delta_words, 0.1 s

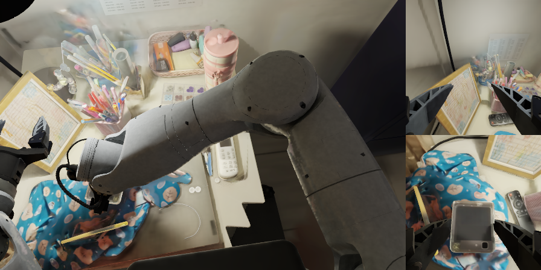R -242 752 165, -34 94 5, 14 0 99, 75. L -383 582 263, -9 34 94, 100 0 9, 78. Camera 827, 0 93 38, 100 0 0

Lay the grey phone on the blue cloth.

R left 6 down 4 near 9 ccw 1 close 41 L right 0 tipaway 0 open 1
